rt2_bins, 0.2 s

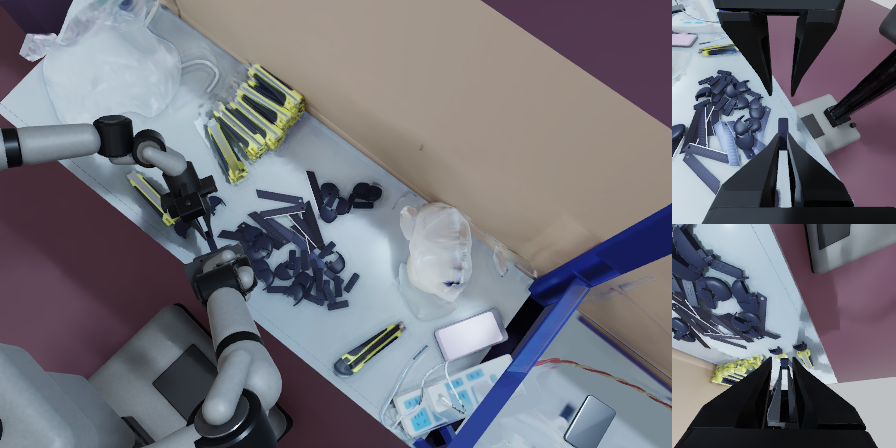R 340 38 116, 14 35 -93, -92 38 0, 25. L 363 102 99, -28 -73 -62, -93 36 0, 9. Camera 318 -282 1368, 17 17 -97, 71 -71 0

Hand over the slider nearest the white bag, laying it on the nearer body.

0 126 121 130 128 128 128 182 127 131 127 129 128 131 255
